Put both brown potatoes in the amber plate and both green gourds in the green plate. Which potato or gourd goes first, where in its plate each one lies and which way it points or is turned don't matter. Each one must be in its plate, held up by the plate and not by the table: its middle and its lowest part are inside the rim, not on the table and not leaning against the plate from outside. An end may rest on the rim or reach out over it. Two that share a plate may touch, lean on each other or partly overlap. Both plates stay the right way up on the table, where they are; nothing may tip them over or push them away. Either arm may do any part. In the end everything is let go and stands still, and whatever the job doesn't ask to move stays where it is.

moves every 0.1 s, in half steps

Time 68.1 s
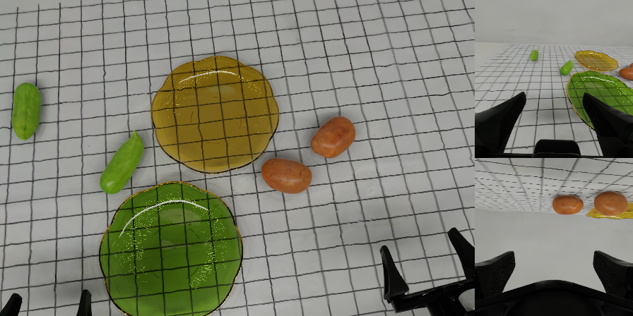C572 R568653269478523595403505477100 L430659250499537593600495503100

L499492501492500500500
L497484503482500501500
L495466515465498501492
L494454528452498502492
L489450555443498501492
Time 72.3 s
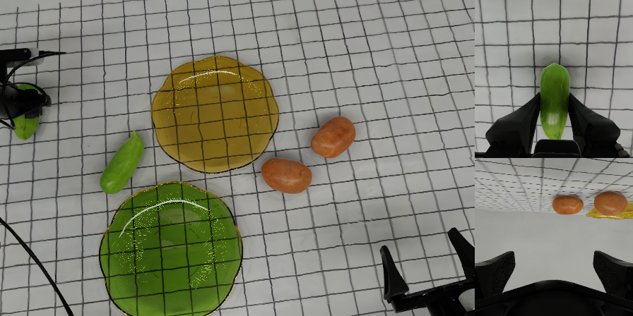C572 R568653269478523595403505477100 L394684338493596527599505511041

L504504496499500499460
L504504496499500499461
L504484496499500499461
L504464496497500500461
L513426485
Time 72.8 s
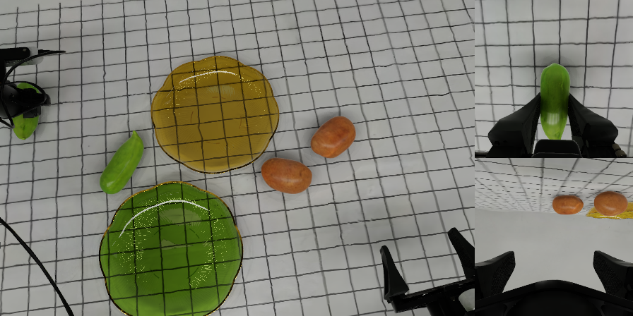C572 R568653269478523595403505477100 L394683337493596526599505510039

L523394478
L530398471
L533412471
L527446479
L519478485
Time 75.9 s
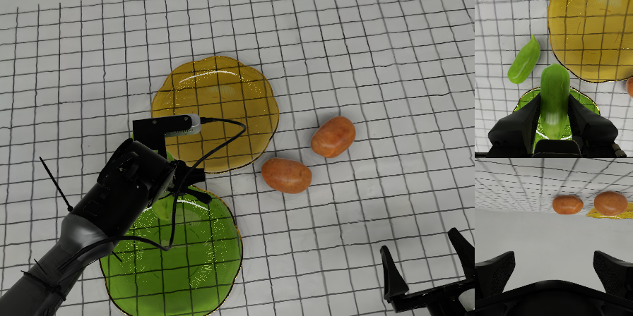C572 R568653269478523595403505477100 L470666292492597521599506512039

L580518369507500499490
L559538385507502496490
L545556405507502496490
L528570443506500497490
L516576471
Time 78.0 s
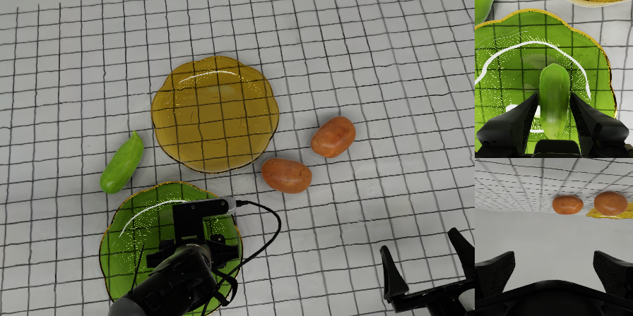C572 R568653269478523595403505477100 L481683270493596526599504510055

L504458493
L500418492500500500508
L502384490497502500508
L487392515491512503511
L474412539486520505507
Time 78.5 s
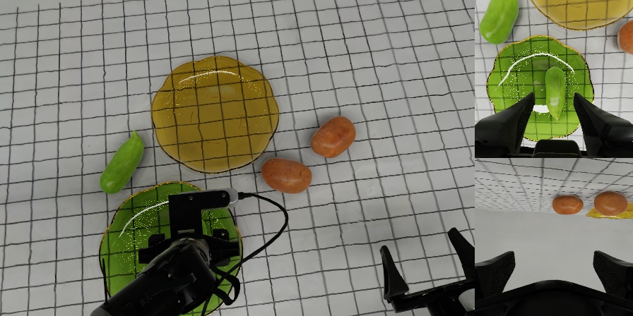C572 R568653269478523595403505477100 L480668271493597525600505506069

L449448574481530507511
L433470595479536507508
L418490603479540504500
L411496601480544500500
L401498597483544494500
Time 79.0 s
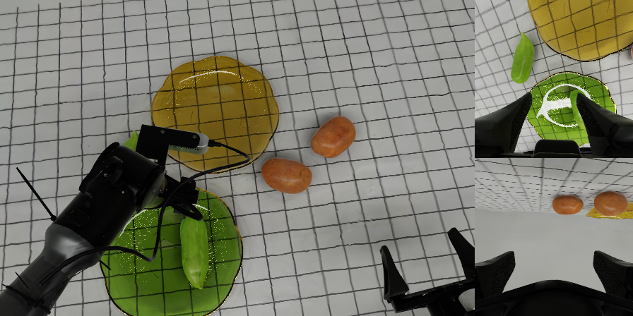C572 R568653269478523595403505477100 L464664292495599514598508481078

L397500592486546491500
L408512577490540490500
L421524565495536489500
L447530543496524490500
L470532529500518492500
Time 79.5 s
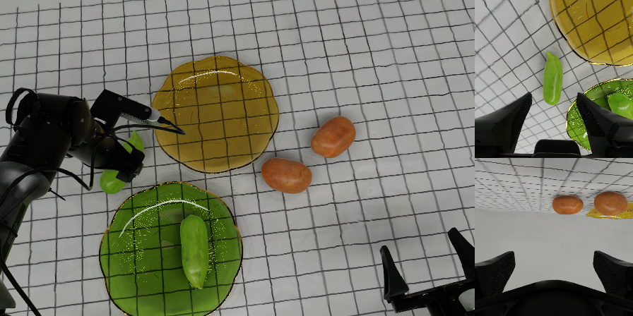C572 R568653269478523595403505477100 L445670305502600507591501458078

L490516518502508493500
L501502513503504494500
L504496504
L503494506
L503494506
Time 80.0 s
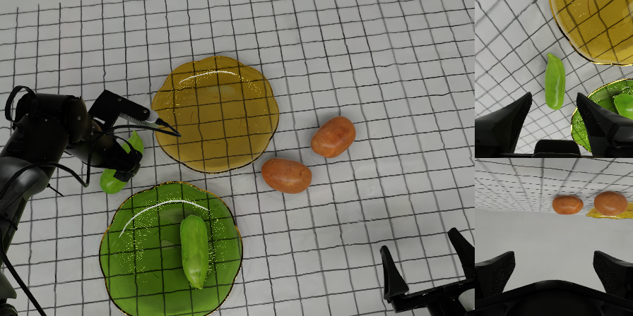C572 R568653269478523595403505477100 L445672306503600507589500455078

L503494506
L503494506
L501494504
L500496503
hold
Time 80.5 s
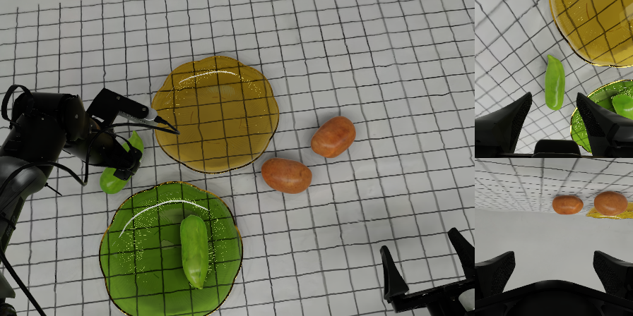C572 R568653269478523595403505477100 L445671307505600508589499455078

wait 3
L501518501500498500500
L501538501500494500500
L503558503
L504574499
L506570497
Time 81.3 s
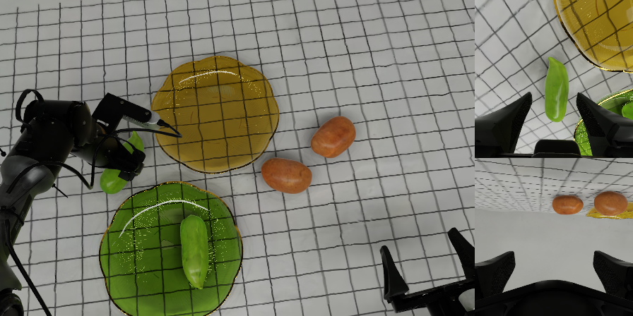C572 R568653269478523595403505477100 L445679308504600509590500457078

L506562497
L504540496500498500460
L504524496500500500460
L506512494497500500460
L504508493497500500460
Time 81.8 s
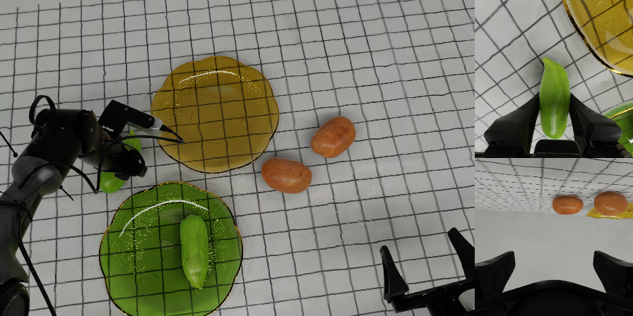C572 R568653269478523595403505477100 L445684309504599509590500457044

L504508493497500500460
L506508492497500500460
L504486493497500500460
L504466493
L510428482
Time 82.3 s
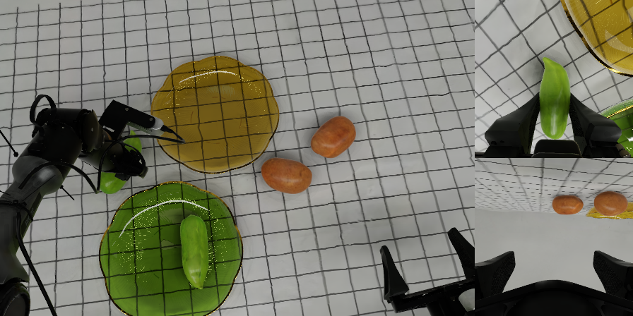C572 R568653269478523595403505477100 L445683308505600508590499457044

L518394475
L521394469
L519412468
L509448478
L502470487
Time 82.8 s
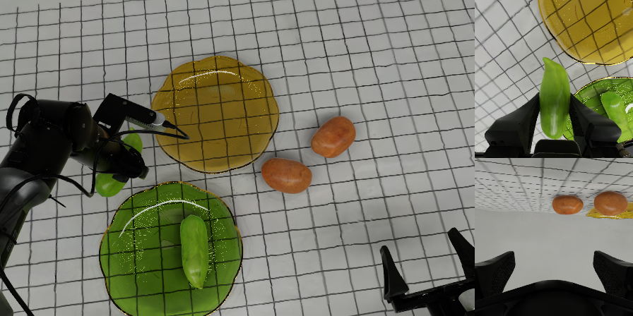C572 R568653269478523595403505477100 L450669303506600508590498457044

L496482496
L496486498
L496486498
L496484498
L496486498
L497490500
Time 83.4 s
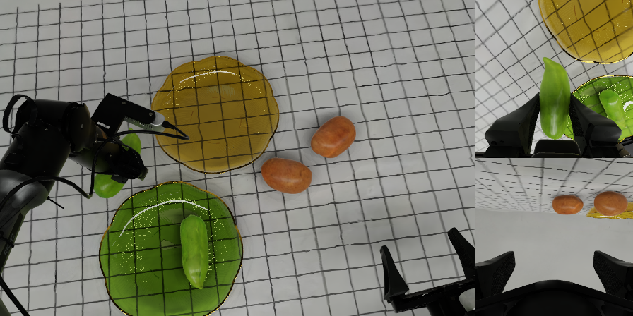C572 R568653269478523595403505477100 L449667302505600508591499458044

L499496501
hold
hold
hold
L509498486
L519494471
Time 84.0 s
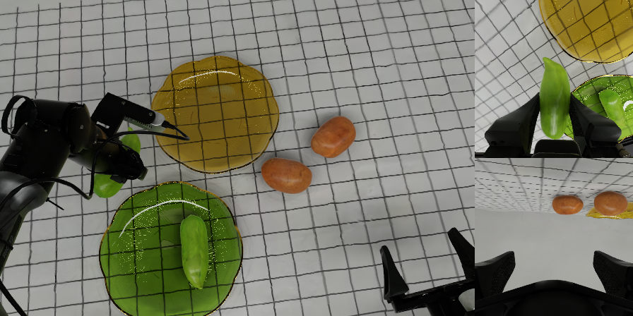C572 R568653269478523595403505477100 L450666302505600509590499457044

L536494430
L546498401
L547512384
L543524382
L528556410501500499490
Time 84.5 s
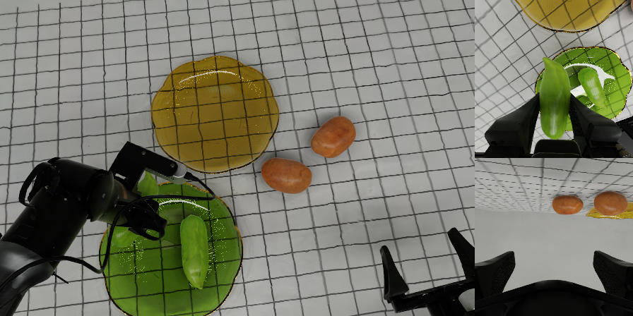C572 R568653269478523595403505477100 L459666280505600507590499457044

L519582438
L508588470
L503582486
L500566497
L500558497
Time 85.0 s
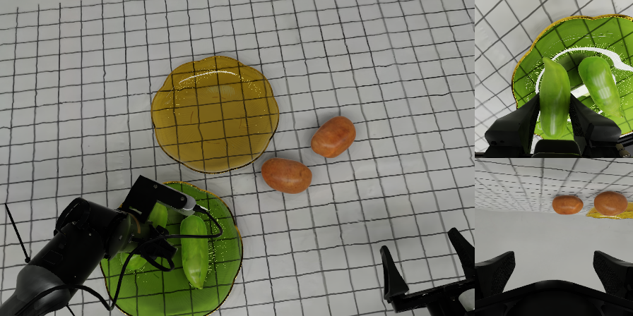C572 R568653269478523595403505477100 L460680274505599509590500456044

L500538497
L502526496
L500518494
L500516494
L499516493
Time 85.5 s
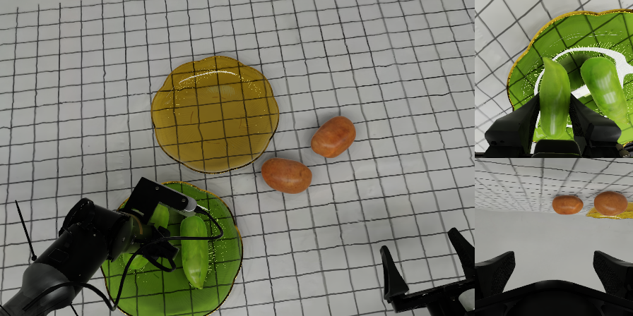C572 R568653269478523595403505477100 L460682274505599510590500456044

L499516493
L500512494
L500508497
hold
hold
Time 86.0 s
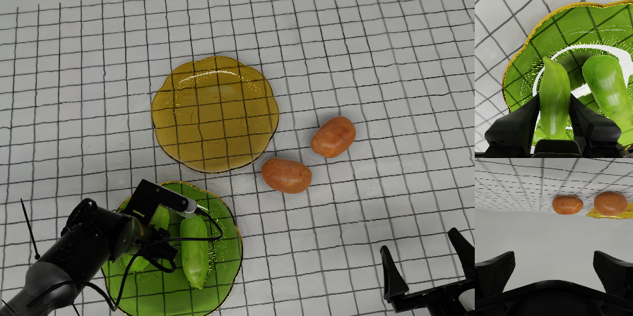C572 R568653269478523595403505477100 L460683274505599509590499457044

hold
hold
L500500500497500500518
L500498500497500500518
L499480499499500501515
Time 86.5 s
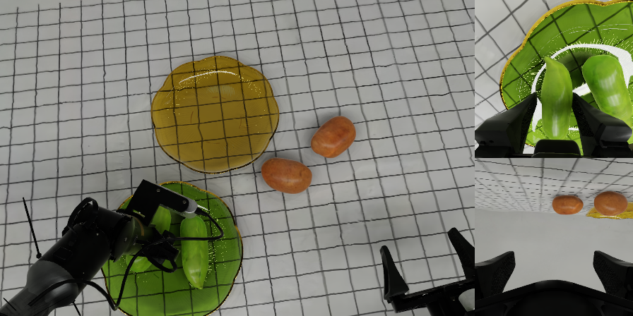C572 R568653269478523595403505477100 L460684274505600508590499457060

L499458501
L501416504503502500513
L504380510504502499513
L525384532511508497519
L543404548516512496513
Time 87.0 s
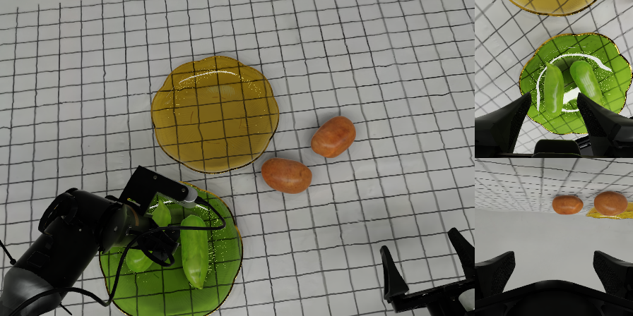C572 R568653269478523595403505477100 L464668276507599510589498455083

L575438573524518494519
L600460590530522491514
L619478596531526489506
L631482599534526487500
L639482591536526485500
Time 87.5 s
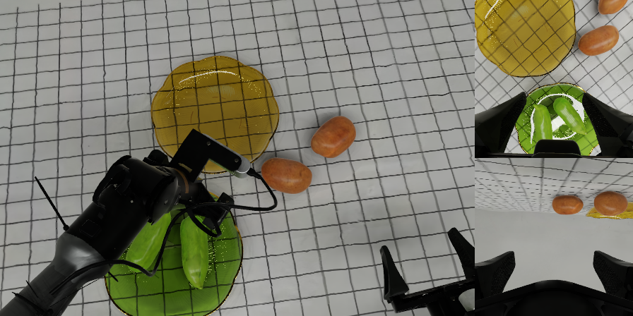C572 R568653269478523595403505477100 L486664293518595525582500442099

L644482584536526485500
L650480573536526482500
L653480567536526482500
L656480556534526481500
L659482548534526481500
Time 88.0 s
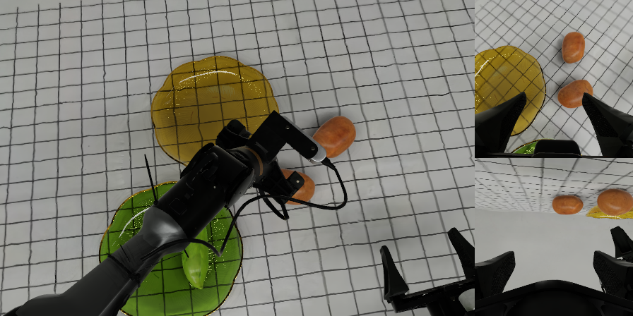C572 R568653269478523595403505477100 L517665306535586539571503429099

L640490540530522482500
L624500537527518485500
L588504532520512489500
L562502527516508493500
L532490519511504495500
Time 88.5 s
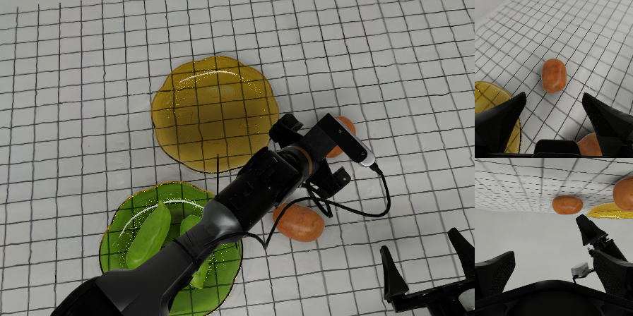C572 R568653269478523595403505477100 L537670311544578543564506423099

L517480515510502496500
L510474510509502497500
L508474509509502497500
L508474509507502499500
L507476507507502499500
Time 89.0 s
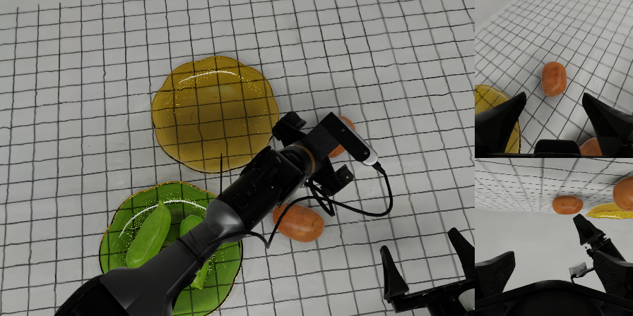C572 R568653269478523595403505477100 L539669312545577545563507423099

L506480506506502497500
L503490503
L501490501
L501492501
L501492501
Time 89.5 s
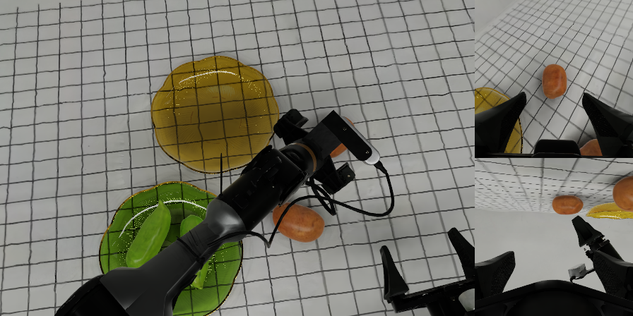C572 R568653269478523595403505477100 L539668313546576546563508423099

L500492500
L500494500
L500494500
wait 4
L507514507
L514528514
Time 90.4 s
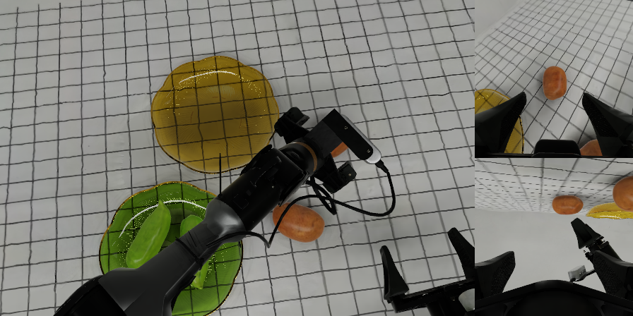C572 R568653269478523595403505477100 L540667313547575546563509423099

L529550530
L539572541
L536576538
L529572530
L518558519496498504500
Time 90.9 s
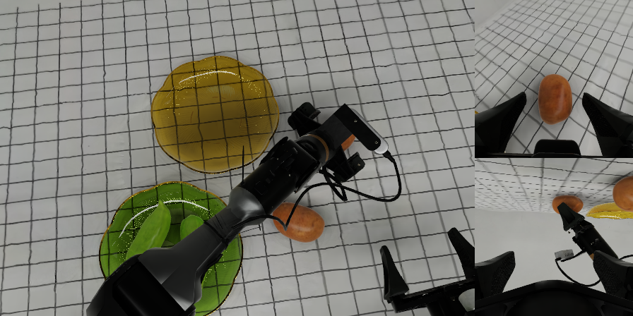C572 R568653269478523595403505477100 L547678321547574547563509423099

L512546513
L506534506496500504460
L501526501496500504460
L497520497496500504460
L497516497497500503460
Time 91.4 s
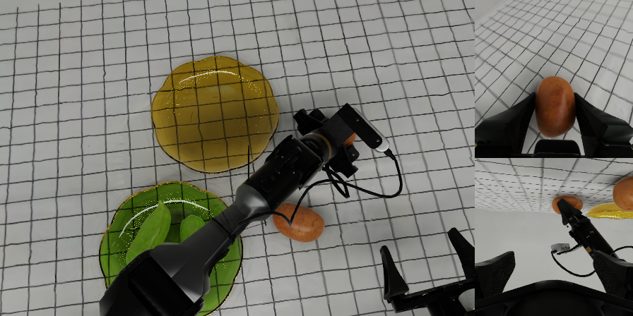C572 R568653269478523595403505477100 L549681322547575547563508423062

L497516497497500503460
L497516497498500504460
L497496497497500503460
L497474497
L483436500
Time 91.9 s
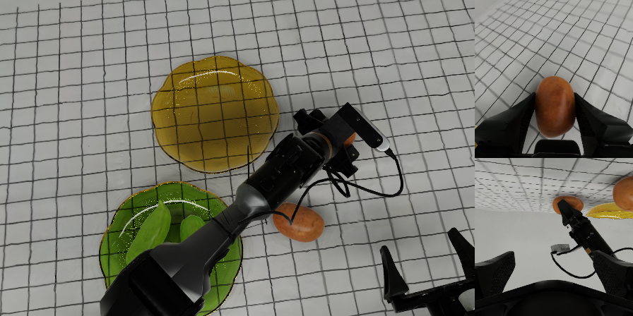C572 R568653269478523595403505477100 L548680322546576546563508423061

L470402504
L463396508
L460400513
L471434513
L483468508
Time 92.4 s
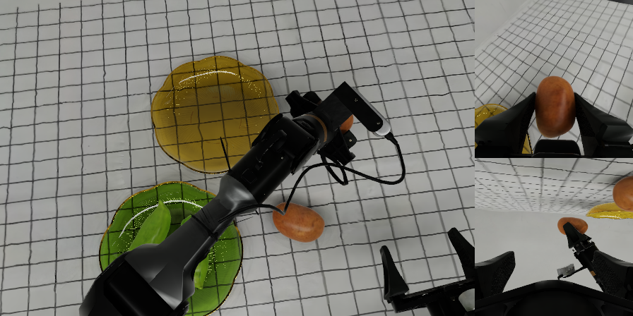C572 R568653269478523595403505477100 L543665323546576546563509423061

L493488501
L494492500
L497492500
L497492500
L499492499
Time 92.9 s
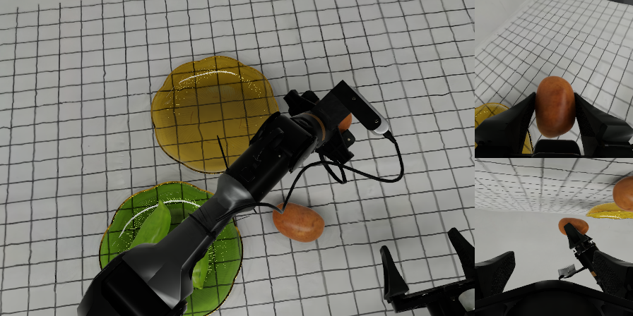C572 R568653269478523595403505477100 L542665323546576546563508423061

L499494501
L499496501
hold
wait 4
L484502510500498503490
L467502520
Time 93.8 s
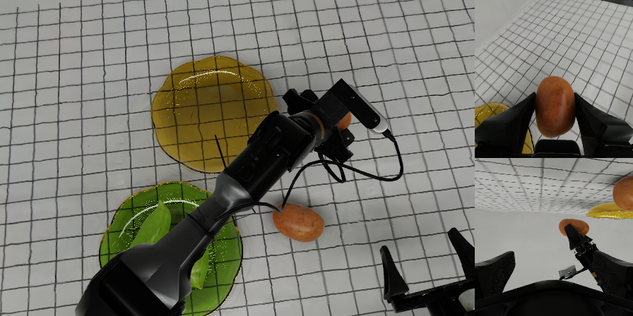C572 R568653269478523595403505477100 L541664323546576546563508423061

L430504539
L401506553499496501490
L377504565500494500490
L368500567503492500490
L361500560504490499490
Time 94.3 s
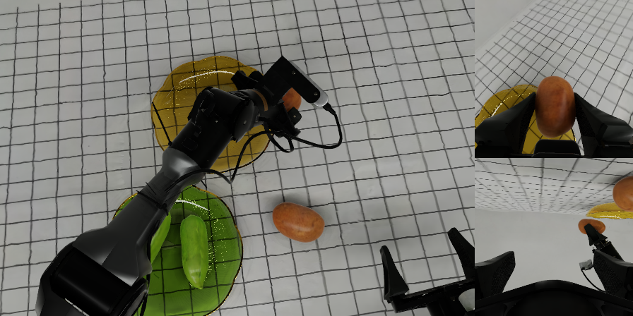C572 R568653269478523595403505477100 L517666334542578546566508426061

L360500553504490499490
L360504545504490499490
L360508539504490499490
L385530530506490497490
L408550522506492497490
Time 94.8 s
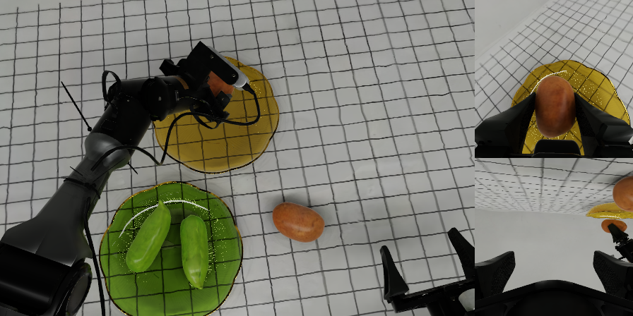C572 R568653269478523595403505477100 L488669342539577550572508431061

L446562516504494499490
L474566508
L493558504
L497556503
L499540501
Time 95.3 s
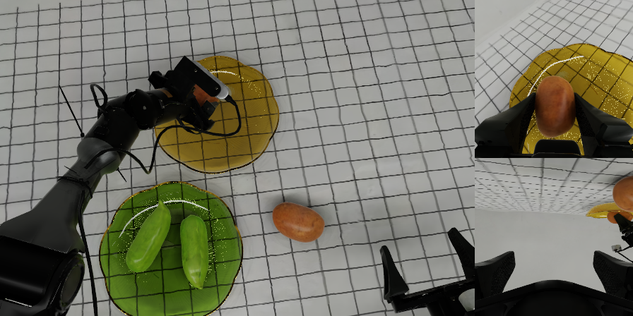C572 R568653269478523595403505477100 L483679342540576552573509432061

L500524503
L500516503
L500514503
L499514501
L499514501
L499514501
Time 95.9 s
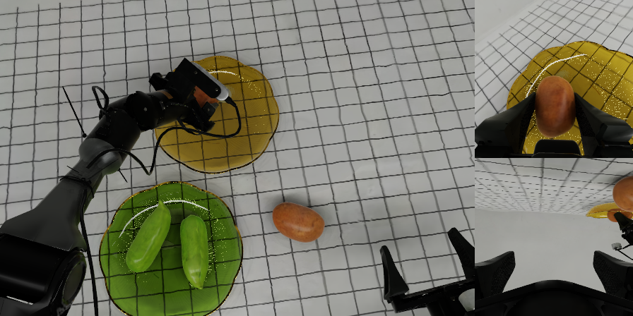C572 R568653269478523595403505477100 L483680343539576552573509432061

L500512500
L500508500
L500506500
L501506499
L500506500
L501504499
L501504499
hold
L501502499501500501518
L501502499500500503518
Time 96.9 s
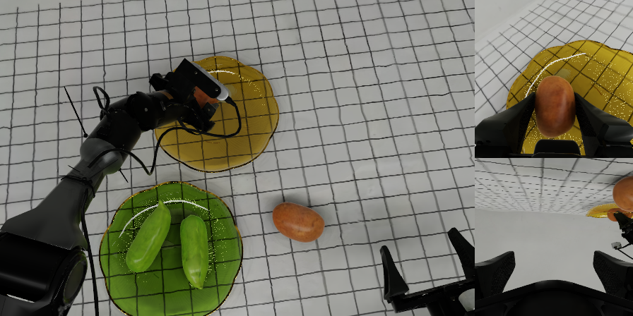C572 R568653269478523595403505477100 L483681343539576552573509433070

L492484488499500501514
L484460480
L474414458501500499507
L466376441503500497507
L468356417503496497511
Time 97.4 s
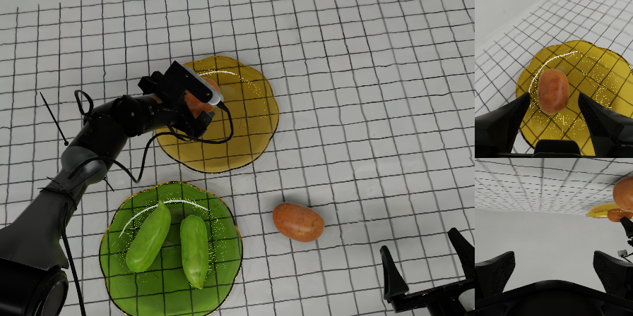C572 R568653269478523595403505477100 L479671336538577551573509432086

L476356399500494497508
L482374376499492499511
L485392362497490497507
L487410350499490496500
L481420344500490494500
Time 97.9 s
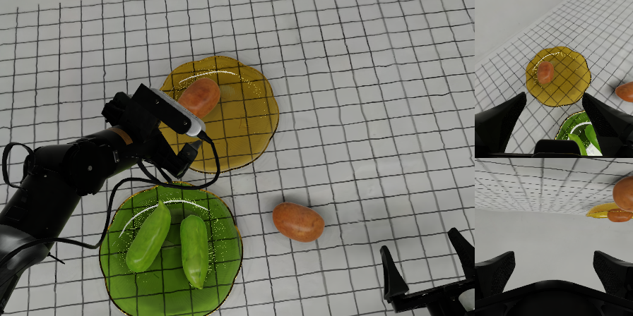C572 R568653269478523595403505477100 L474648311536576554578508438098

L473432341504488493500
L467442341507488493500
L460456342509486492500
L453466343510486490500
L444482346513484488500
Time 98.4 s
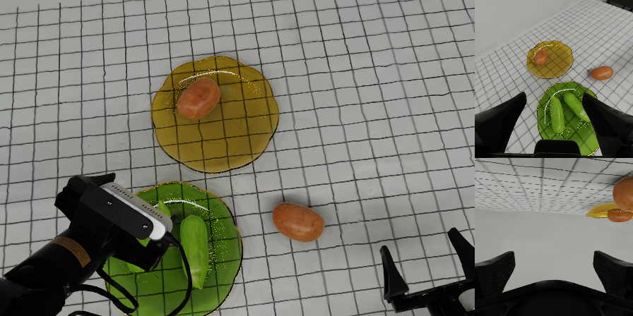C572 R568653269478523595403505477100 L466638278534571562583507445098

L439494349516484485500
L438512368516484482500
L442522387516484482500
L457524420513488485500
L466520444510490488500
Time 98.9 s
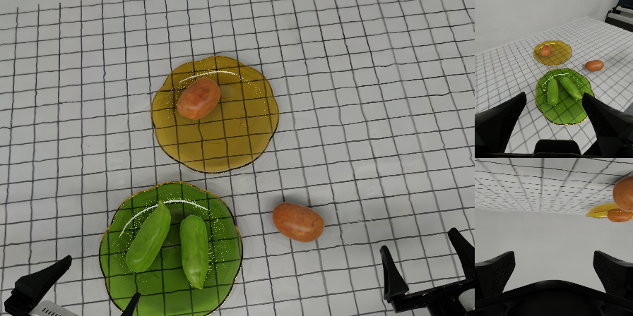C572 R568653269478523595403505477100 L455640254535559573589503455098

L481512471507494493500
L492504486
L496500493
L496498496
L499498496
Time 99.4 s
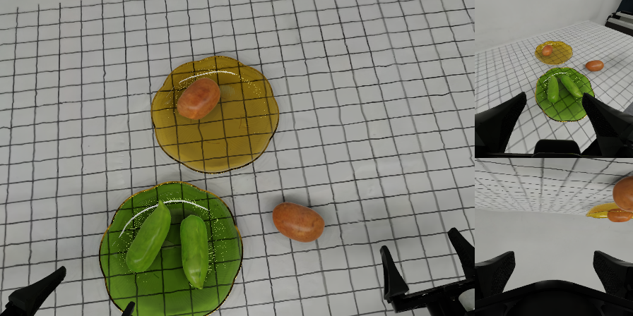C572 R568653269478523595403505477100 L453641252535557575590502456098

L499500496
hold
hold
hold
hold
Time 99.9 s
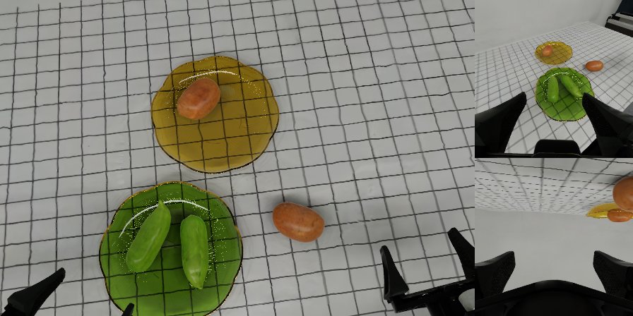C572 R568653269478523595403505477100 L453641251535556575590502457098

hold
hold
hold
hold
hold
